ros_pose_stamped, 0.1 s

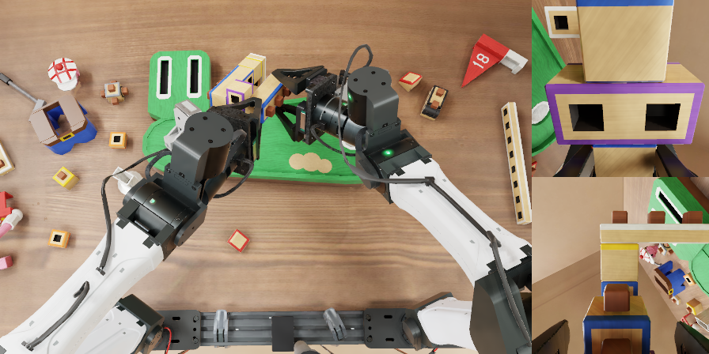R 382 3 226, 56 76 -33, -51 0 -86, 63. L 330 42 259, 78 -43 -45, 49 -1 87, 32. Camera 32 22 907, 28 1 -96, -1 -100 -1
right_pose: {position: {x: 0.3816, y: 0.0031, z: 0.2260}, orientation: {x: -0.703, y: 0.413, z: -0.063, w: 0.576}}
right_gripper: {position: 0.0634}
left_pose: {position: {x: 0.3301, y: 0.0417, z: 0.2589}, orientation: {x: 0.679, y: 0.513, z: 0.213, w: 0.480}}
left_gripper: {position: 0.0316}

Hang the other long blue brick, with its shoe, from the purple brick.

right_pose: {position: {x: 0.3844, y: 0.0073, z: 0.2269}, orientation: {x: -0.700, y: 0.411, z: -0.065, w: 0.581}}
right_gripper: {position: 0.0640}
left_pose: {position: {x: 0.3301, y: 0.0417, z: 0.2589}, orientation: {x: 0.680, y: 0.512, z: 0.214, w: 0.479}}
left_gripper: {position: 0.0181}
